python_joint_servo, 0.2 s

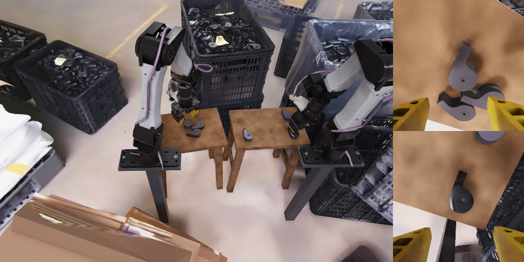R joints 9 85 18 -13 -2 -16, 186 -277 484, 16 6 -99, 41 -91 2, 61. L joints -25 114 49 -25 0 -61, 259 189 465, 0 -1 -100, 59 -81 1, 56. Camera -521 161 1332, 63 -1 -78, -2 -100 0
right.servo_j([0.158, 1.490, 0.321, -0.234, -0.028, -0.272])
right.gripper.move(0.061)
left.servo_j([-0.428, 1.981, 0.858, -0.442, 0.005, -1.063])
left.gripper.move(0.056)

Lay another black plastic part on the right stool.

right.gripper.move(0.062)
left.servo_j([-0.431, 2.046, 0.872, -0.393, 0.004, -1.133])
left.gripper.move(0.055)
